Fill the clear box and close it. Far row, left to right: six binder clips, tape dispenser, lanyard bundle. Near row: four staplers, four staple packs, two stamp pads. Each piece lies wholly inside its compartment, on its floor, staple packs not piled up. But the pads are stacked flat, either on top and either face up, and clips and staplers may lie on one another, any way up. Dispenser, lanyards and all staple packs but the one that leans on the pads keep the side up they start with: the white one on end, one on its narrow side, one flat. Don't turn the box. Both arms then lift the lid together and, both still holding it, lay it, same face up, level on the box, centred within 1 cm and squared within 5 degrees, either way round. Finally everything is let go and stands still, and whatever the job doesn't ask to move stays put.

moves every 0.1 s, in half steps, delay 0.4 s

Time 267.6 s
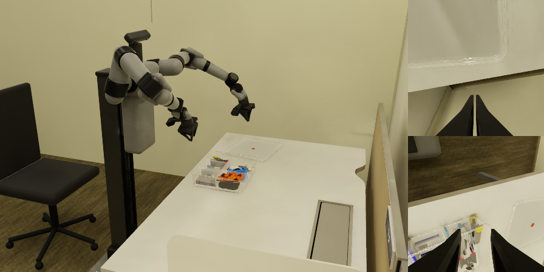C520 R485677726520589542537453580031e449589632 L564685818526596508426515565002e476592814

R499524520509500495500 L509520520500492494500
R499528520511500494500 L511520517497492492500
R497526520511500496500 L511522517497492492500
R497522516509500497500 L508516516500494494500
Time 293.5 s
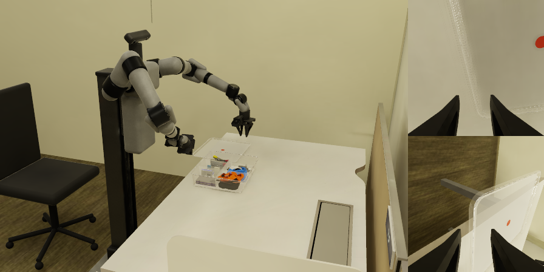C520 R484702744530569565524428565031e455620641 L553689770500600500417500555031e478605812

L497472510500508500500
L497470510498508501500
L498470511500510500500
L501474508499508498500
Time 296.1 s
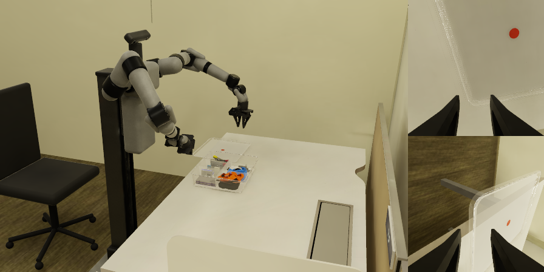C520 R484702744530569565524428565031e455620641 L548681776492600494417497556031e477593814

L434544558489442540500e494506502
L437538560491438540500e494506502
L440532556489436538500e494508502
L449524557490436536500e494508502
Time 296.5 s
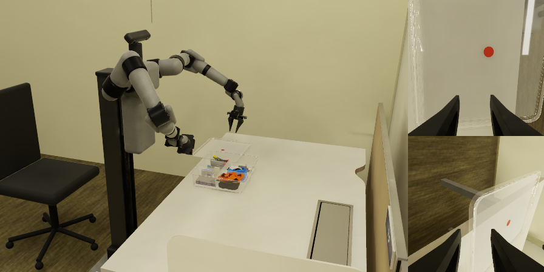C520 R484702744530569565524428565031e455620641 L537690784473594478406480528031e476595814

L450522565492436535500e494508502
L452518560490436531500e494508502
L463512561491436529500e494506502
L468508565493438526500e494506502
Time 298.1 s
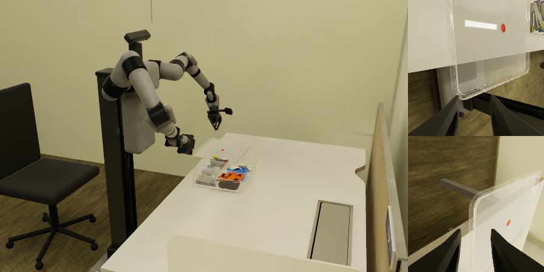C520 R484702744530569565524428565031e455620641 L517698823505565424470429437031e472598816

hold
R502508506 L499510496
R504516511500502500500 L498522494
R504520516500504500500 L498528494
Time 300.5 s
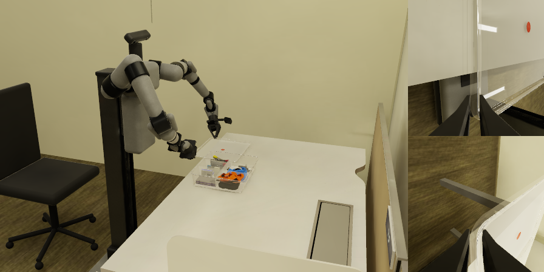C520 R487712752533569564527428564013e456630650 L517711818507566425473429435009e471607816

R501472504 L503476497
R501472504 L503476497
R501468502 L502474495
R503464503 L505468496
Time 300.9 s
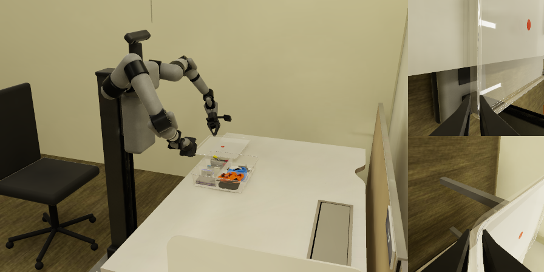C520 R487708752533569564526428565013e456628648 L516706818506566425474429435009e472602816

R504462505 L507466495
R503468503 L505472496
R501468504 L503474497
R501466504 L502472495
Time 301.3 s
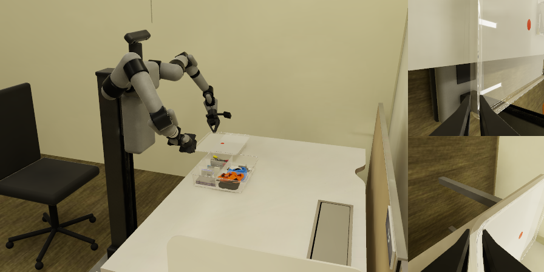C520 R487702752533569564526428565013e457625647 L515701818506566425474429435009e472596816

R501462504 L503466497
R504468505 L505472496
R503472503 L505474496
R501472502 L502476495
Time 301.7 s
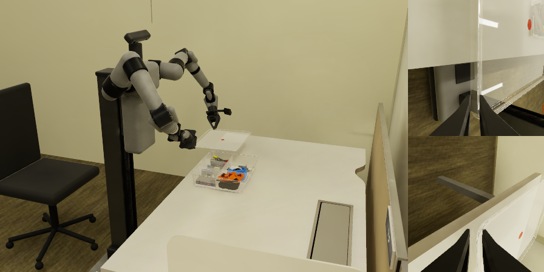C520 R487698752533570564526428565013e457622645 L515696818506566425474429435009e472592815

R501480502 L502482495
R503488503 L504490494
R501496502 L502498495
R499496503 L500500494
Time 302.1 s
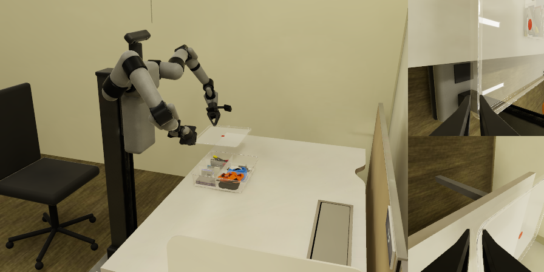C520 R488693752533569564526428564013e457619644 L516691818506567426474429434009e472588815

R499496503 L502498493
R499496503 L500500494
R501496502 L500500496
L500500496
R499496503 L500500496
L500500496
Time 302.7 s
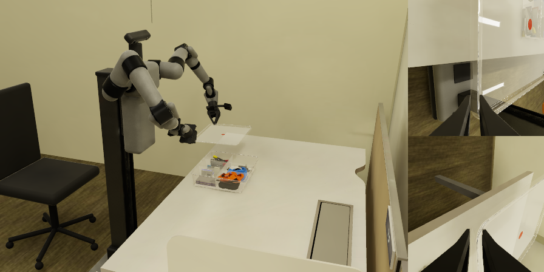C520 R488691752534569564526428564012e458618644 L516690818507567426473429434009e472586814

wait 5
R500494489 L500496487
R499490479 L499490475
R503488473 L500488470
R502486476 L499488473
R501488485 L498492484
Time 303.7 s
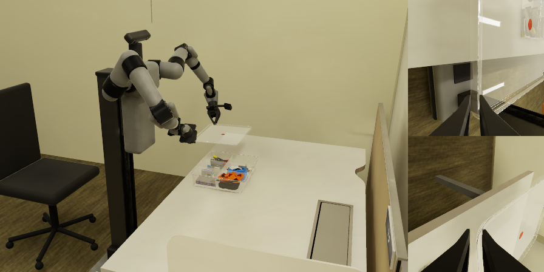C520 R488691752534570563527428564012e457618643 L516689818507566425473429435009e472586814

R501490485 L498494482
R501490480 L496494478
R501488474 L498492471
R501488474 L498492471
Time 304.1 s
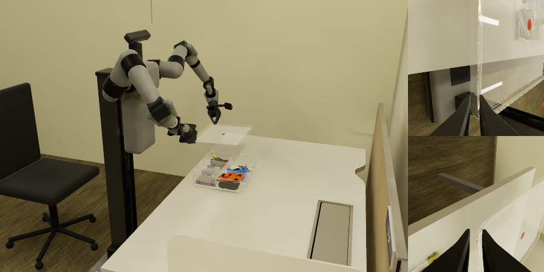C520 R488689746534570563527429565012e455614639 L516687812507565425472429436009e471582814

R501488478 L497494475
R501492478 L495496476
R500494477503498501490 L495498474501498504500
R500494472 L496500472
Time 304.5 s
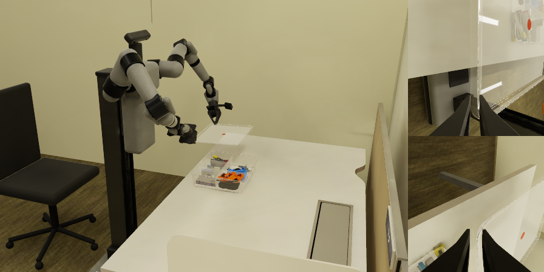C520 R488688741534570563527429565012e454610636 L516686807507566425472429435009e471579813

R500494472 L498500471
R500496477 L497500475
R499496479 L495500476
R498496477 L495500474
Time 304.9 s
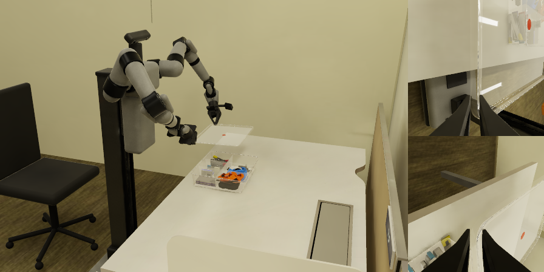C520 R488687736533570563527429565012e451607634 L516685802507566425472429435009e470577813

R499496473 L496502472
R497496474 L493502470
R495498476 L493502475
R496496478 L493502475
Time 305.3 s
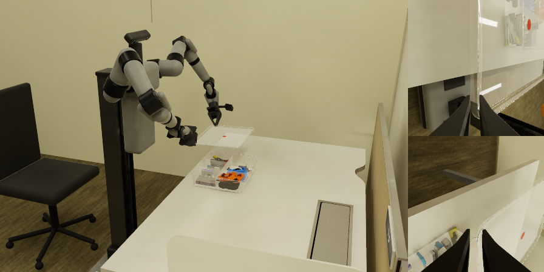C520 R489687731533570563527429565012e449604631 L517685797507566425472429435009e470576813

R497496475 L495502474
R499498473 L494502472
R499498473 L493502470
R497498475 L493504475501498504500
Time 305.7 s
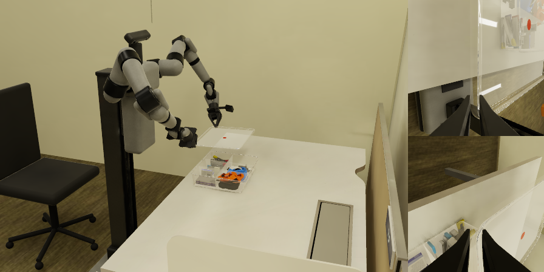C520 R489687725534570563527429565012e446601629 L517685791508566425472429435009e469575813

R497498475503498501490 L493504475
R497498474 L494504472
R498500471 L495504470
R499498473 L497502469
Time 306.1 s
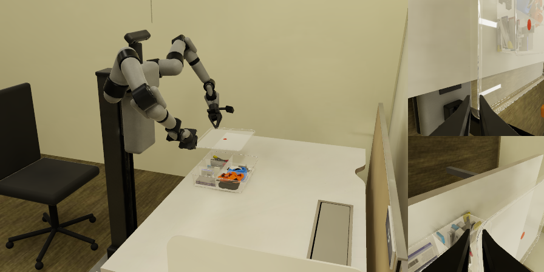C520 R489686719533570563527429565012e444598627 L517684785508566425472429435009e469575812

R497498475 L497502474
R499498475 L494502472
R499500473 L496504472
R498500471 L495504470
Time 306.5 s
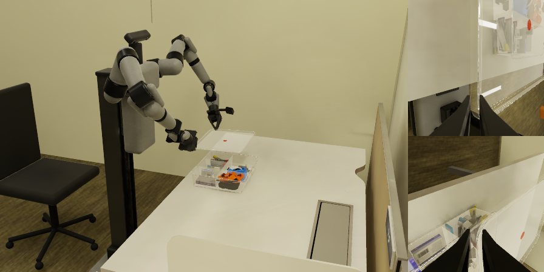C520 R489686714533570563527429565012e441595626 L516685780508566425473429435009e469574813

R498500471 L495504468
R499498473 L496502472501500504500
R499498473 L496502472
R499498473 L495502470
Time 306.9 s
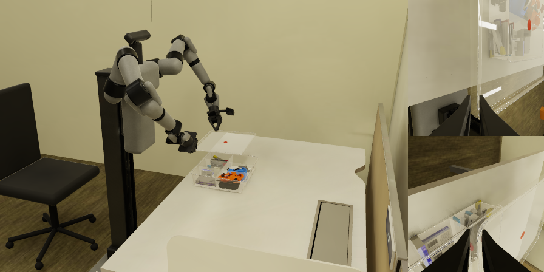C520 R489686708533570564528429564012e439593624 L516685774508566425473429435009e469575813

R499500468 L495502468
R500500470 L495502468
R499500473502498499490 L496502472
R500498472 L496502472
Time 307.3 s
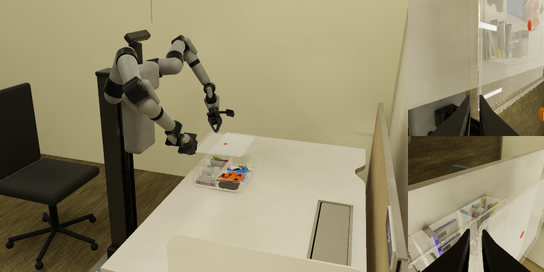C520 R489686703532570564528429564012e437591624 L516685769508566425474429435009e469575813

R500498472e481502490 L497500469
R500496470e479502489 L498500467503500501500
R498500471 L497500469
R495502476 L495502474
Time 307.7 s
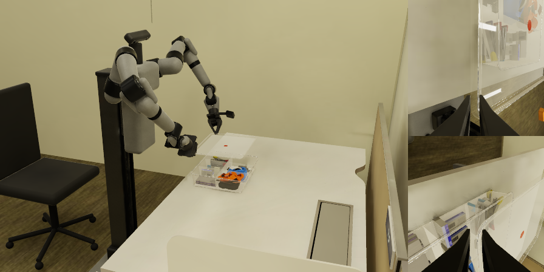C520 R489686697532570564528428564012e434589623 L516685763508566425475429435009e469577813

R499500475 L498500471
R500498472 L497500469
R500498470 L498498467
R500498470502496499490e482506492 L498500467
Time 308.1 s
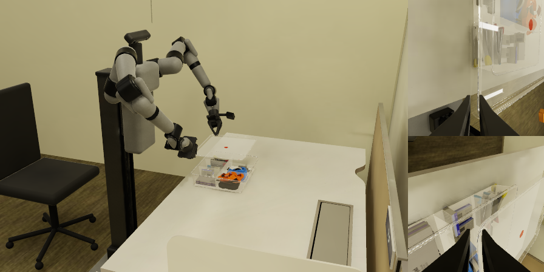C520 R489686691532570564528428564012e431589621 L516685758508567426475429434009e469578813

R501498474e481510490 L500500470501500502500
R495502476 L498500471
R490504478 L496500472
R494502472 L498498467
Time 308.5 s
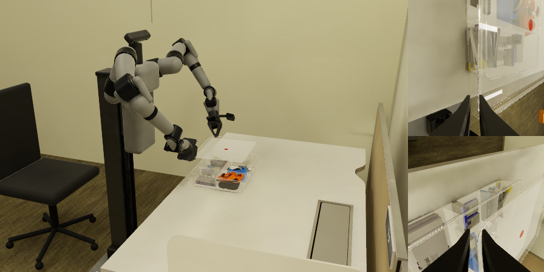C520 R490685685532570564527428564012e429588621 L516685752508567426475429434009e470580814

R496500472 L498498467
R497500475e485508493 L500498470
R495500476e482510492 L500498470
R492504479 L499500473
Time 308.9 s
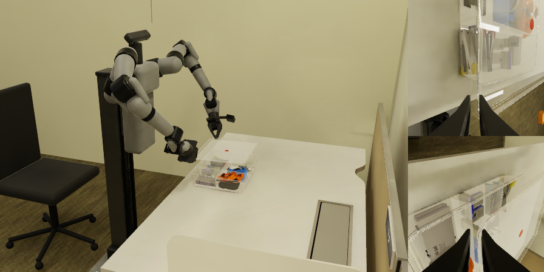C520 R489686680532569565527428564012e426589620 L515685747508567426476429433009e471582814

R489506483 L495502474
R492504484 L497500475
R494502483 L498498477
R493502486e485512493 L497498480
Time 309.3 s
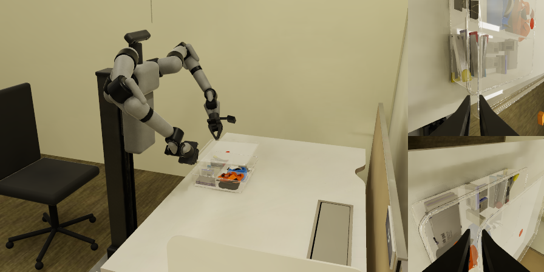C520 R490685674532569565526428564011e424589619 L516685741508567426476429434009e471585814

R494504489e484518491 L498502482499500503500
R491510493 L499506485
R488512496 L498508488
R490510497 L498506490
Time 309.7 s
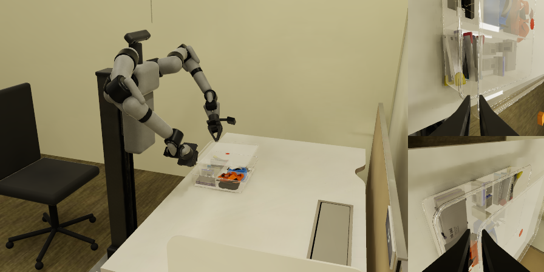C520 R490685670532569565526428564011e424589618 L516685738508567426476429434009e472587814

R492510496 L500506489
R493510498 L498506490
R492508501e489520493 L500504494
R493510505e489522493 L499506498
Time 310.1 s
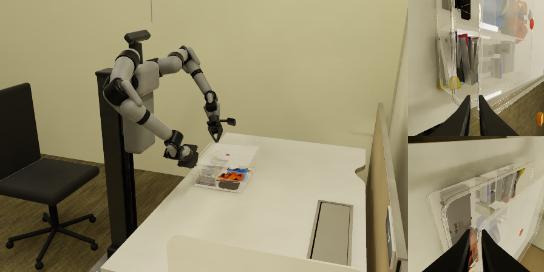C520 R490686667533569564527428564011e421591617 L516686735508566426476429434009e473590814

R488514509 L499510498
R488516509 L497514499
R489514506 L497514499
R492514507 L499512498
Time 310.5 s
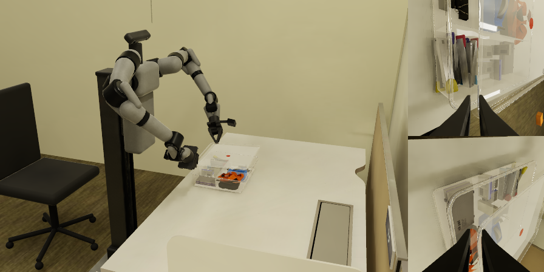C520 R491686666533569564526428564011e421593617 L516686733509566425476429434009e473592814

R492516507e494522496 L500512500
R492516507e494526496 L500512500
R490514508 L499512498
R488510509 L498510501
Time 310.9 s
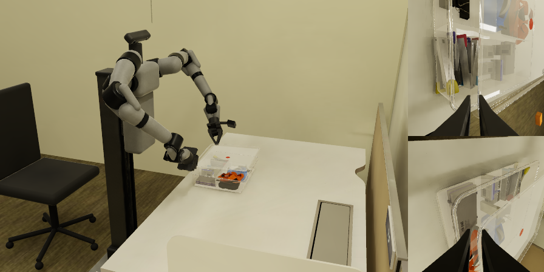C520 R490688665533569564527428564011e420595617 L515688733508566425477428434008e473593814

R491506510 L500506500
R493504509 L501504502
R493504509 L498504501
R491504510 L501504502
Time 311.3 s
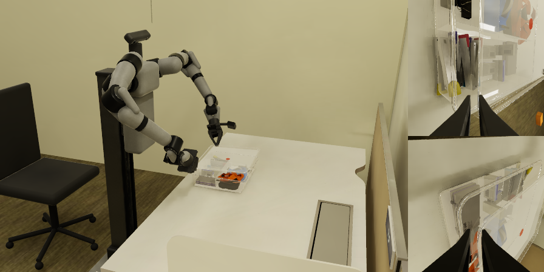C520 R490690665533569565526428564011e419597616 L516689732508566425477428434008e474595814

R493504509 L501504502
R493504509 L499504503
R493504509 L499504503
R493504509 L501504502
R493504509
R493504509
R493504509
R493504509
R490512514502498506490 L498510505503500503500
R487520517503498509490 L496520508505502507500
R487528517504498511490 L498526507505502509500
R490528514506498511490 L502526506505500509500
R492524514506498511490 L503522503503500508500
R492518512503500509490e497528499 L505516502
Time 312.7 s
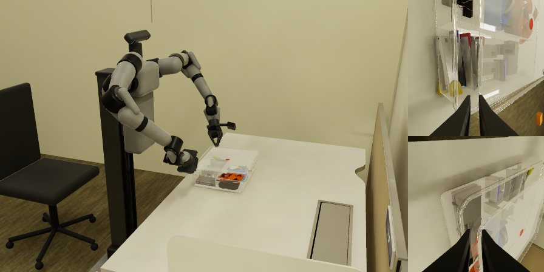C520 R489692666531570565528428564011e420598616 L515692733506567426478429433008e474596814

R493510511502500506490e493520498 L504508500
R487506511 L498506501
R488502507503500503514 L496502501501500504514
R488500507503500503514 L497500503501500504514
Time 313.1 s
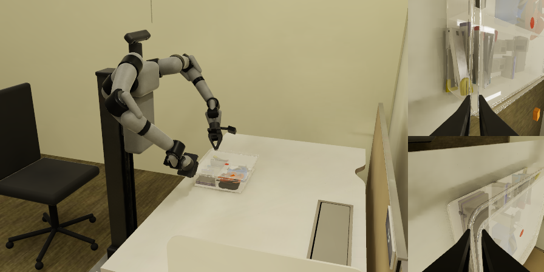C520 R490696666528570566531429563011e422602616 L516695733503569427481429432008e475600813

R487492499503500503512 L497492516503500501510
R485488482 L502490533
R485484476 L505488537
R486484469 L507490542506498500500
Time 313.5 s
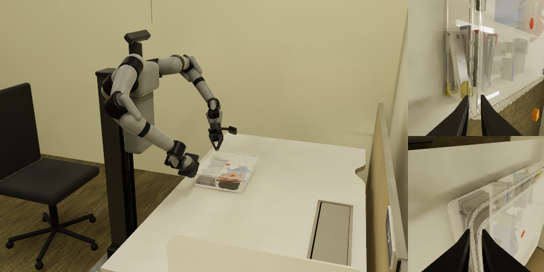C520 R490695667527570566531428562022e421603616 L515695732502567426481428434020e475600813

R484482469e475490494 L504486541506498500500
R484482469e474490493 L505486543508498499500
R483486466 L505486543508500499500
R481494471 L504490539506500500500
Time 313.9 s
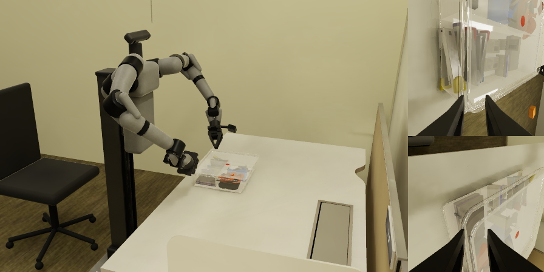C520 R488692666526569567531428562023e419601616 L515691734502566425481426435021e474597814

R485488471 L502490540506498500500
R488482473 L502488540506498500500
R487484471 L504490539506498500500
R490492478e484496497 L507496531506498500500
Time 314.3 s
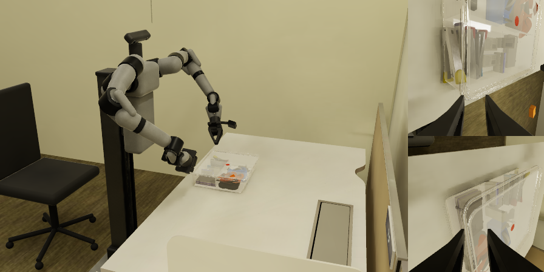C520 R487689663526569568531428561023e416599615 L515688738502566425480427435021e473591814

R493498486e486502497 L504502522507498502500
R490506489 L502506518507498502500
R485512488 L504506518506498500500
R490510489 L502506518506500500500
